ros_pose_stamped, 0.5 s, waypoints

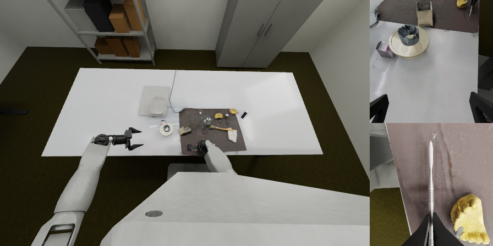R 268 -55 23, 0 3 -100, 100 -6 0, 4. L 327 356 135, 21 -79 -58, -96 -27 1, 89. Base. Head 0 69. Camera 159 62 894, 35 0 -94, 2 -100 0
right_pose: {position: {x: 0.2685, y: -0.0547, z: 0.0230}, orientation: {x: -0.727, y: -0.687, z: -0.009, w: 0.011}}
right_gripper: {position: 0.0044}
left_pose: {position: {x: 0.3274, y: 0.3561, z: 0.1346}, orientation: {x: 0.708, y: -0.536, z: 0.364, w: 0.282}}
left_gripper: {position: 0.0886}
base: {forward: 0.0000, left: 0.0000, turn_left: 0.000}
head: {pan: 0.000, tilt: 1.205}

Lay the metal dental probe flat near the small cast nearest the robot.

right_pose: {position: {x: 0.2659, y: -0.0536, z: 0.0134}, orientation: {x: -0.729, y: -0.685, z: -0.010, w: 0.011}}
right_gripper: {position: 0.0000}
left_pose: {position: {x: 0.3268, y: 0.3562, z: 0.1341}, orientation: {x: 0.710, y: -0.534, z: 0.362, w: 0.282}}
left_gripper: {position: 0.0900}
base: {forward: -0.0003, left: -0.0004, turn_left: -0.001}
